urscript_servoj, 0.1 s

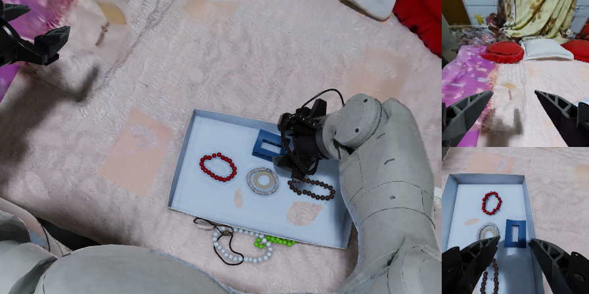R joints -64 -45 35 -64 -2 -9 51, 372 -240 72, 6 47 -88, 100 3 8, 57. L joints 125 -80 -91 -123 -7 30 -3, 369 210 239, 82 -9 -56, -11 -99 0, 79. Camera 56 -235 942, 29 12 -95, 37 -93 0
servoj([-1.1197, -0.7772, 0.6127, -1.1163, -0.0301, -0.1574, 0.8928]) # right
rq_move(70) # right
servoj([2.1780, -1.3890, -1.5952, -2.1436, -0.1236, 0.5310, -0.0500]) # left
rq_move(0) # left

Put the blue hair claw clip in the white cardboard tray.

servoj([-1.1488, -0.6373, 0.6502, -1.2828, 0.0307, -0.1149, 0.9340]) # right
rq_move(69) # right
